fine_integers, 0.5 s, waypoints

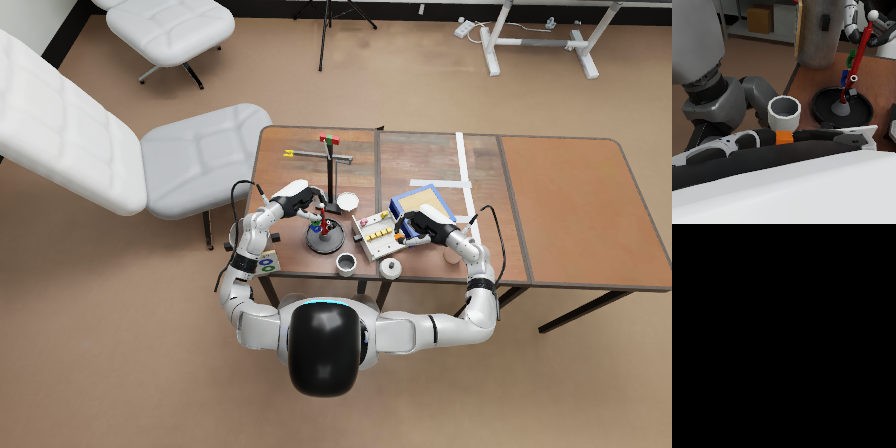R 305 -180 152, -24 86 -45, 96 28 2, 13, tips -19 122 166, -20 145 170, -20 111 95, -39 113 88, -57 125 83. L 373 32 152, -19 -77 -62, 96 -27 4, 11, tips 5 123 166, 5 146 168, 13 112 98, 34 115 95, 53 125 92. Camera -173 -20 1067, 49 1 -87, 4 -100 0
30544,-17968,15175,-12727,-17133,-8079,1317,-1893,12200,16596,-2002,14531,16989,-1985,11128,9454,-3946,11348,8843,-5740,12492,8345,37312,3178,15172,19360,14371,-9083,1129,511,12291,16607,466,14582,16828,1341,11225,9763,3369,11455,9476,5300,12456,9203

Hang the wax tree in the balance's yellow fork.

30556,-17986,15170,-12742,-17077,-8109,922,-1895,12175,16609,-2004,14548,16998,-1985,11129,9453,-3945,11349,8842,-5736,12496,8334,37340,2674,16541,19500,14347,-8901,104,513,12210,16651,467,14593,16834,1341,11225,9762,3368,11456,9472,5299,12456,9202
